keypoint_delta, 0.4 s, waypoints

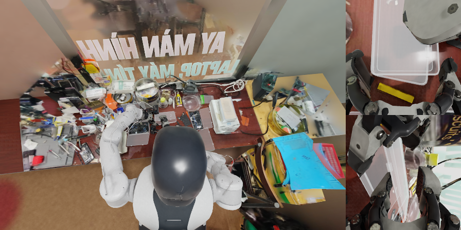R -80 1174 503, -37 41 83, 4 -89 46, 41. L -118 1212 515, 72 68 10, 15 -1 -99, 110. Camera 1237, 1 91 41, 100 -1 0

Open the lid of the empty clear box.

R516467530477518474502505504 L488491499500503492496501513
